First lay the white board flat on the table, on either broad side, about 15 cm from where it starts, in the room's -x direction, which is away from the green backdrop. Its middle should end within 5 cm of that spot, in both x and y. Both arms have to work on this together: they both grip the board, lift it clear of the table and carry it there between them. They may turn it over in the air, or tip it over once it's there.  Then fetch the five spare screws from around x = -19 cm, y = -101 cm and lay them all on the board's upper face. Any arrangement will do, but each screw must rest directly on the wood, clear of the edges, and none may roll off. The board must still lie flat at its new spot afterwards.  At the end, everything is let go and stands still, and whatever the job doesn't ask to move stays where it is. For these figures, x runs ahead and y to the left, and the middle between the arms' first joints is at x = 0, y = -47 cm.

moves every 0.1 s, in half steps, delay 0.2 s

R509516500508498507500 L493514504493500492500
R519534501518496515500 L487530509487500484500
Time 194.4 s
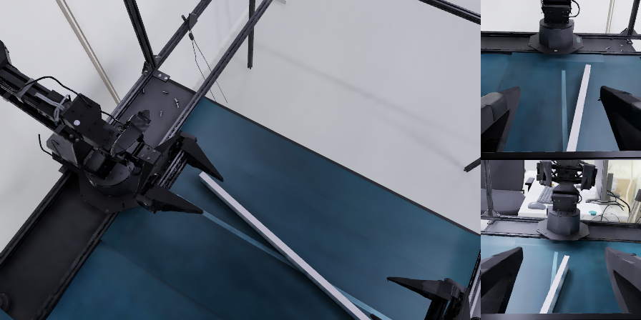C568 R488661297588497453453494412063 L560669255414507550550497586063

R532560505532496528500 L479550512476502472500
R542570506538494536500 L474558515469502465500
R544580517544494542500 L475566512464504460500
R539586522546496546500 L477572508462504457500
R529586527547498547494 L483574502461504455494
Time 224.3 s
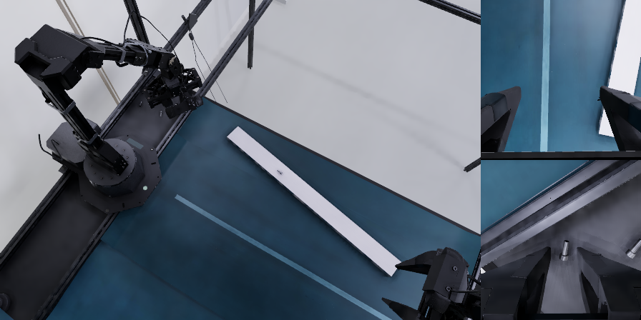C568 R456739386501600500411501455018 L572687262445578530549500587062

R500500500500500500492
R501498502500500500493
R501498502500500500495
R500500500500500500495
R500500500500500500495
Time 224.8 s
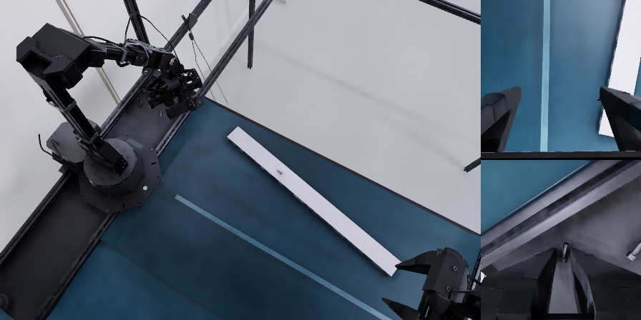C568 R456739386500600499411500455006 L572687262445578530549500587062

R501498502500502500495
hold
hold
R501478502500500500506
R501458502
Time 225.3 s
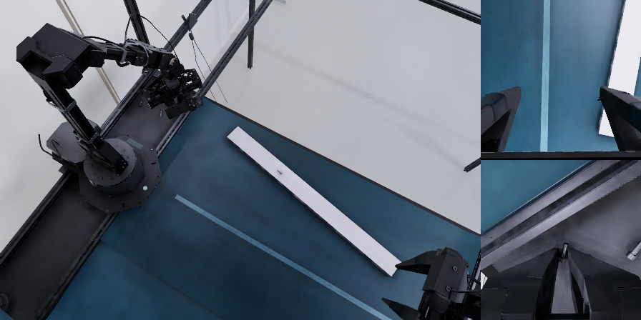C568 R456739386500600499411500455005 L572687262445578530549500587062

R526424493502494499500
R551404485505490497500
R596422463505486497500
R624448447505482497500
R641470436505482497500
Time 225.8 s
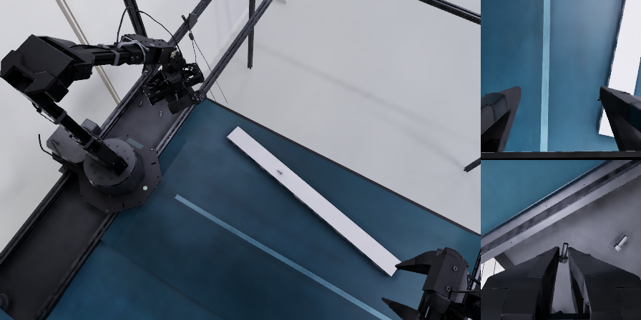C568 R464727380499600498415498447005 L572687262445578530549500587062

R645482431504482498500
R641490429504482498500
R640490427504484498500
R638492419503486496500
R635492414503486496500
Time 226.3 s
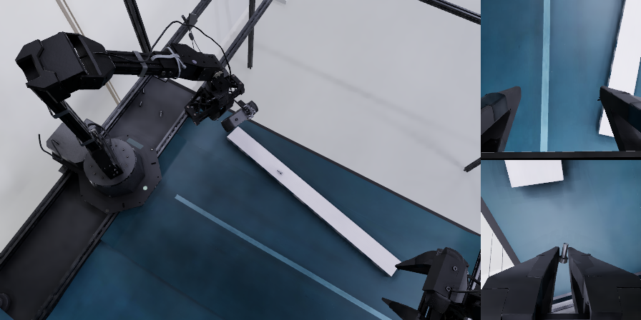C568 R490725365499600498424498435005 L572687262445578530549500587062

R630498408503488496500
R623504405503490496500
R603520418503494494500
R583530431502498495500
R556534460501500493500
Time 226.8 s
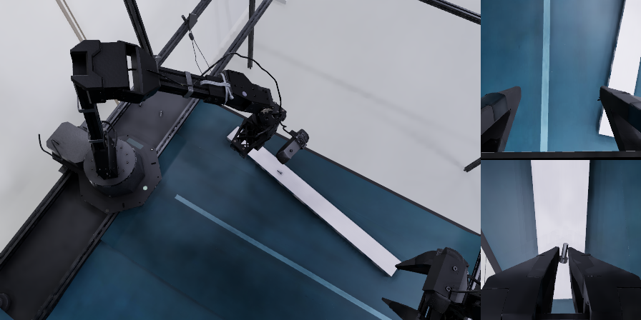C568 R514729345497600499431497427005 L572687262445578530549500587062

R533532482501500493500
R524516494502500492500
R518504499502500495500
R515500498
R515500498
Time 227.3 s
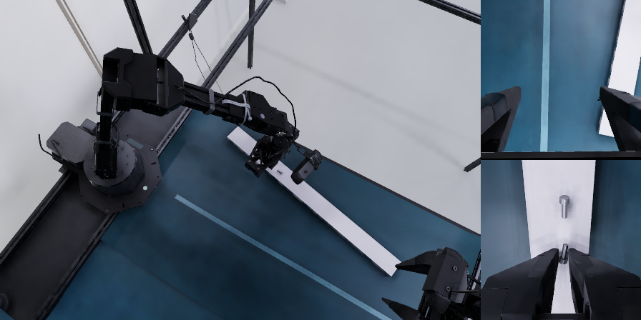C568 R519736341498600499432498427005 L572687262445578530549500587062

R515500498
R515498498502500495500
R515500498502500495500
R515498498
R515500498
R515500498
R515500498
R515500498502502495500
R515500498
R515498498
R515500498
R515500498502500495515
R515500498502500495515
R516500500502500495511
R500500500500500500500
R500500500
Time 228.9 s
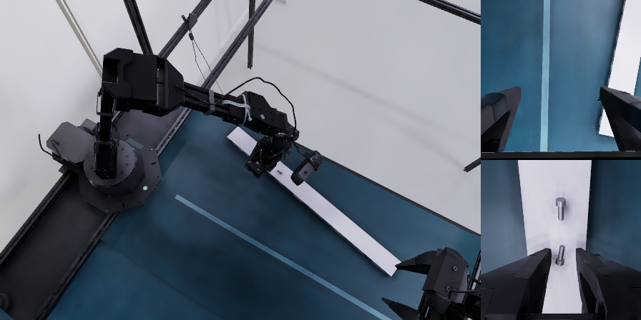C568 R519735340497600499432497427018 L572687262445578530549500587062

hold
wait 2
R498474505
R495450507
R463434541501510497500
R439424572502520492500
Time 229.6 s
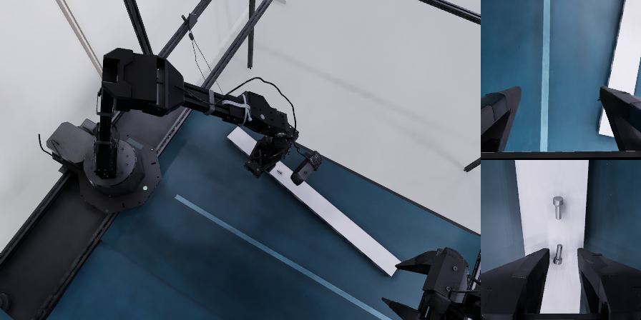C568 R517735340494600498432494427019 L572687262445578530549500587062

R407440597504524491500
R390456602505526493500
R379472592505528493500
R374480586505530493500
R369486577505534493500
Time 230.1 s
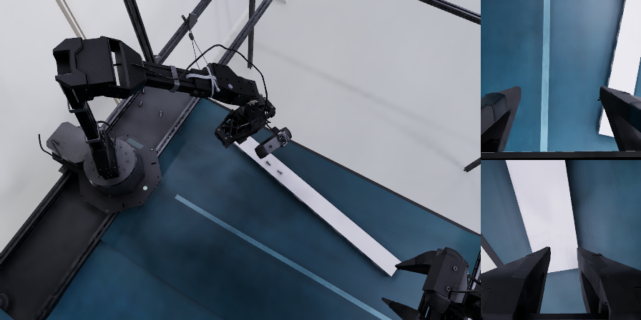C568 R497725358496600500418497443019 L572687262445578530549500587062

R363490571506538494500
R358492562506540494500
R356494557507542496500
R361496550507542496500
R368498546507542496500
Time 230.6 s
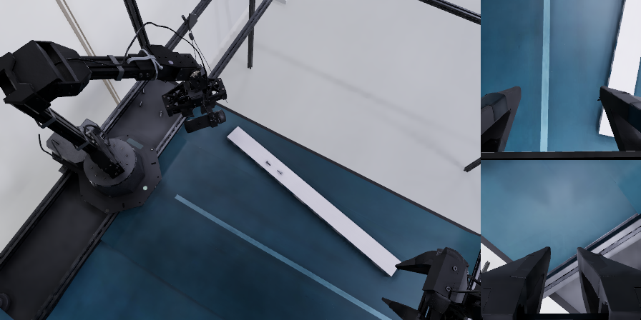C568 R466724374500600504404501473019 L572687262445578530549500587062

R399506533505526497500
R427516525502508499500
R466512509
R487506505
R497504499
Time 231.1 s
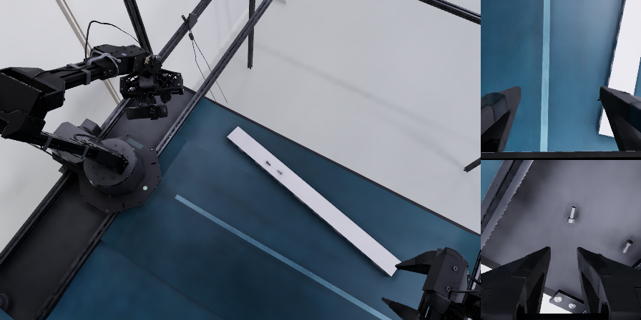C568 R444726381502600507400503492019 L572687262445578530549500587062

hold
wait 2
R500514500
R500538500
R499546498
R500530500
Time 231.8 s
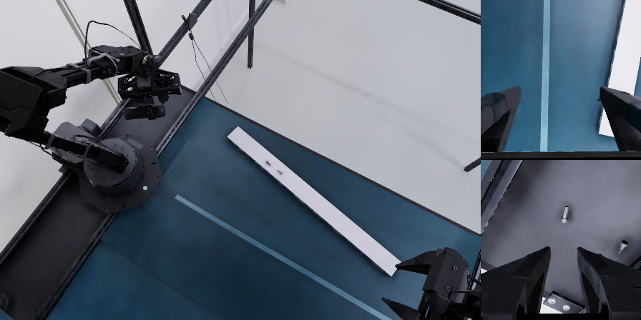C568 R444730381502600506400503492019 L572687262445578530549500587062

R499514498
hold
hold
hold
hold
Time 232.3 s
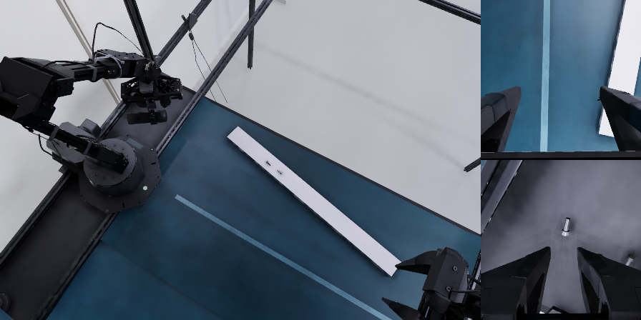C568 R444732381502600506400502493019 L572687262445578530549500587062

hold
R500512496496500502500
R502524495492500502500
R501530493492500502500
R502530495492500502500
R504522498
R502514499
R503508501
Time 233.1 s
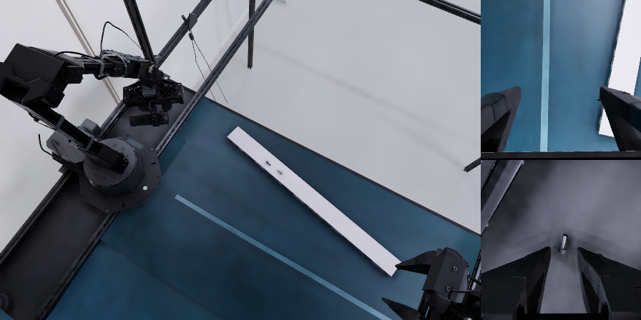C568 R444738380500600501400500492019 L572687262445578530549500587062

R503506501
R502504499497500499495
R502502499497500499495
R500500500500502500492
R503500501500500500493
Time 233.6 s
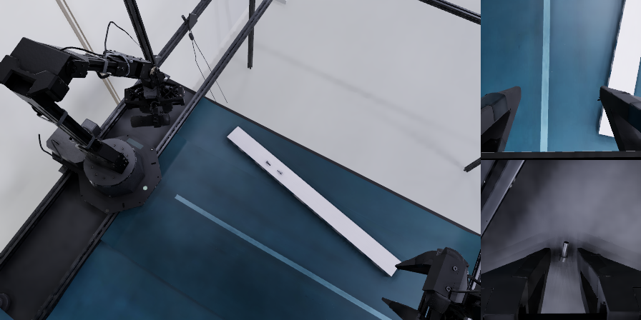C568 R444739380500600500400500492015 L572687262445578530549500587062

R503500501500502500494
R503500501500502500495
R505498502501500497495
R504500500499500498495
R505498502
